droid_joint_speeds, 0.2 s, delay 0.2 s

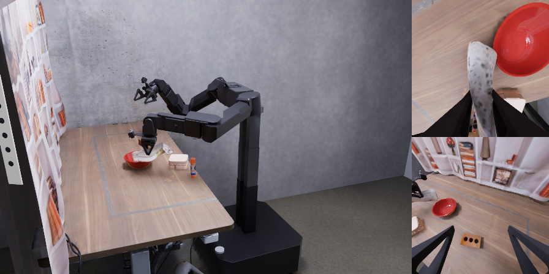R joints -46 39 13 -110 -56 -7 77, 623 -247 280, 80 38 -47, 43 -90 0, 99. L joints 82 -33 -78 71 80 14 -89, 686 211 125, 8 -4 -100, -39 -92 0, 32. Torso joints 80. Base. Camera 1034 1903 829, -34 -88 -34, -93 36 0

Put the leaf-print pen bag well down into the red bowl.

[0.00, 0.00, 0.00, 0.00, 0.00, 0.00, 0.00, 0.01, 0.15, 0.36, -0.31, -0.23, 0.29, -0.03, -0.02, 1.00, 0.000, 0.000, 0.000, 0.00]
